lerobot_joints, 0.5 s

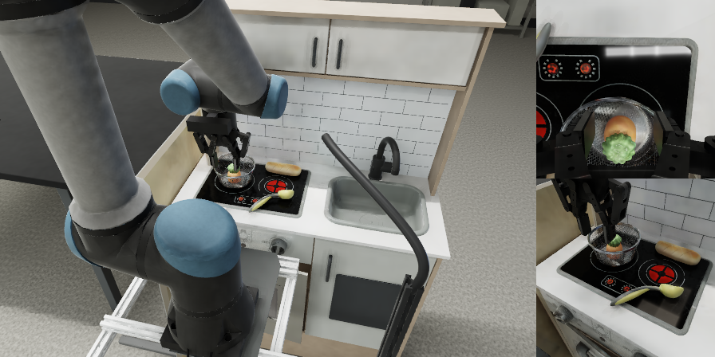R joints -186 -93 138 -136 -91 174, 369 89 89, 1 -3 -100, 0 100 -3, 45. Camera -345 -182 632, 77 17 -62, 22 -98 0
{"j1.pos": -186.2, "j2.pos": -92.9, "j3.pos": 138.2, "j4.pos": -136.0, "j5.pos": -91.4, "j6.pos": 173.7, "grip.pos": 53}

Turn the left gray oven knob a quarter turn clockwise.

{"j1.pos": -175.9, "j2.pos": -102.5, "j3.pos": 158.3, "j4.pos": -148.9, "j5.pos": -98.3, "j6.pos": 183.4, "grip.pos": 53}
